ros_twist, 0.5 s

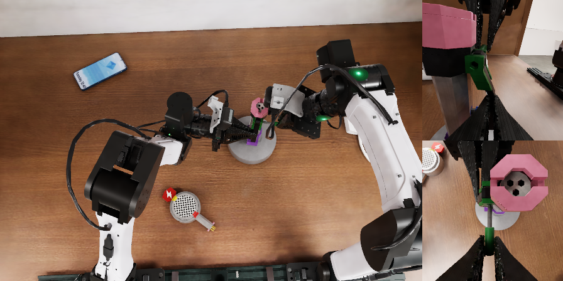R 334 -144 202, 11 46 -88, 97 -23 0, 9. L 332 -78 150, -21 -98 0, -98 21 6, 6. Camera 33 24 906, 35 0 -94, -4 -100 -1

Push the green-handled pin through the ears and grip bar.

right_twist: {linear: {x: 0.000, y: -0.007, z: 0.000}, angular: {x: 0.00, y: 0.00, z: -0.01}}
right_gripper: {position: 0.000}
left_twist: {linear: {x: 0.000, y: -0.001, z: 0.000}, angular: {x: 0.00, y: -0.01, z: 0.01}}
left_gripper: {position: 0.000}
